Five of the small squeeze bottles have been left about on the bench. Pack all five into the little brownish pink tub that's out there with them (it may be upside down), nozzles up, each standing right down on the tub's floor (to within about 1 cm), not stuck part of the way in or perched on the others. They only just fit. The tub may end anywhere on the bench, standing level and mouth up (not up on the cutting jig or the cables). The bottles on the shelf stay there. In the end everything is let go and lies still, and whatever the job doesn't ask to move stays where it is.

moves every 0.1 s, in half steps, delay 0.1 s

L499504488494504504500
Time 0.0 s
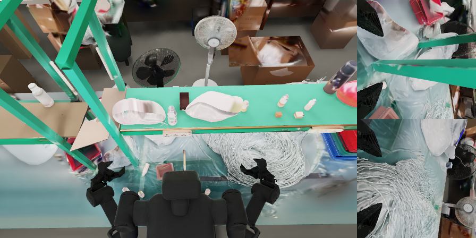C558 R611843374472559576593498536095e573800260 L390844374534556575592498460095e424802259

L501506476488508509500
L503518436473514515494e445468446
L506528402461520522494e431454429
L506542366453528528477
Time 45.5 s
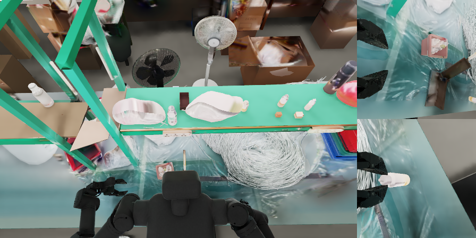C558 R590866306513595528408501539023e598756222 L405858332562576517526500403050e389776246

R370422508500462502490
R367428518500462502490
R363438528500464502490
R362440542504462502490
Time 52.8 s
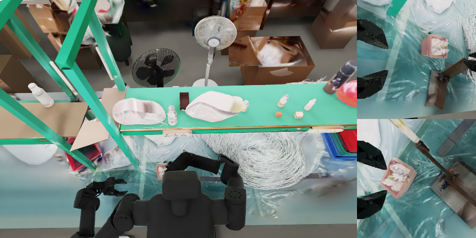C558 R474849356478595522430500429049e565780331 L405858332562576517526500403050e389776246

hold
hold
hold
hold
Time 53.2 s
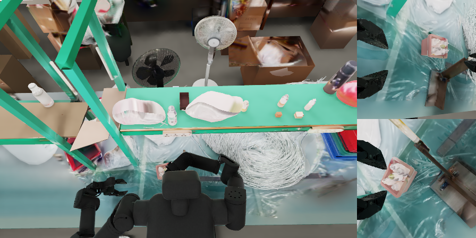C558 R474849355478595522430500429049e565780331 L405858332562576517526500403050e389776246

hold
hold
hold
hold
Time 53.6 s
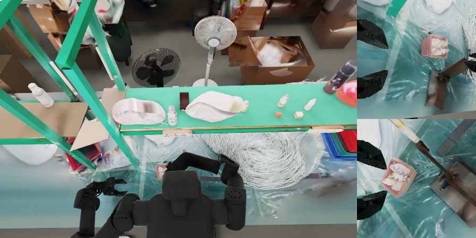C558 R475849355478595522430500429049e565780331 L405858332562576517526500403050e389776246

hold
hold
hold
hold
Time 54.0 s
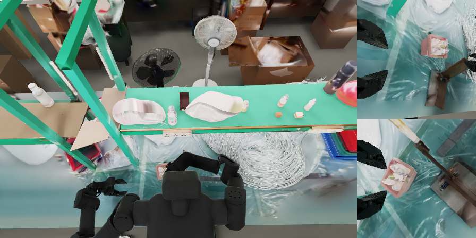C558 R475849356478595522430500429049e565780331 L405858332562576517526500403050e389776246

done
